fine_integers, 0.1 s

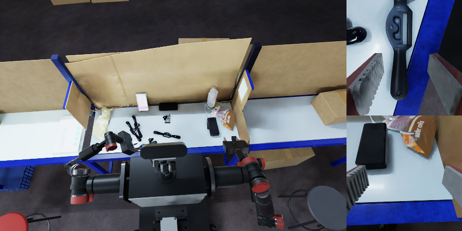R 311 -416 121, 77 -3 -64, -3 -100 1, 70. L 319 229 61, 9 -33 -94, -96 -29 1, 41. Camera -181 -31 1321, 50 -1 -86, -6 -100 -2
31097,-41642,12059,28217,-299,13286,7000,31870,22939,6124,23248,-17264,4012,4141

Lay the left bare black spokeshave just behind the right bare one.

31096,-41636,12061,28223,-301,13287,7000,32597,23439,4188,23156,-17366,3984,4053
